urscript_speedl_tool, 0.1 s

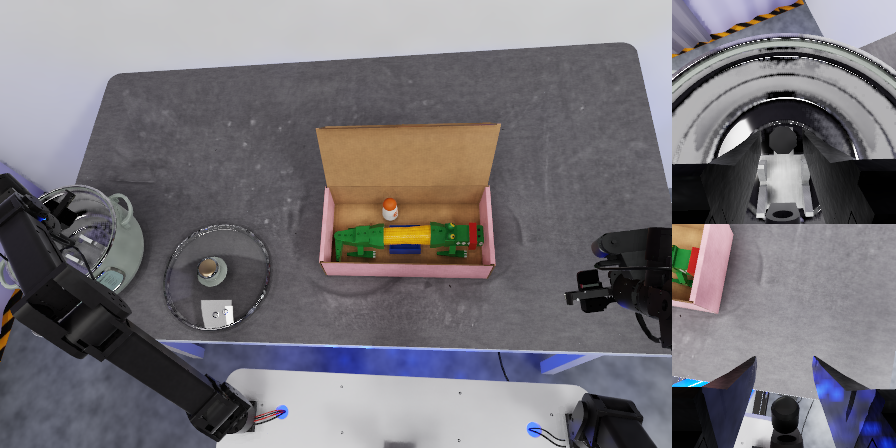R 325 772 215, -4 91 41, 100 0 10, 50. L -701 832 375, -45 87 22, 45 0 89, 37. Camera 944, -12 91 40, 99 13 0

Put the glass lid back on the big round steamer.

speedl(in_tool([0.000, 0.000, 0.000, 0.00, 0.00, 0.00]), a=5) # right
rq_move(109) # right
speedl(in_tool([0.004, -0.003, 0.000, 0.00, 0.00, 0.00]), a=5) # left
rq_move(140) # left
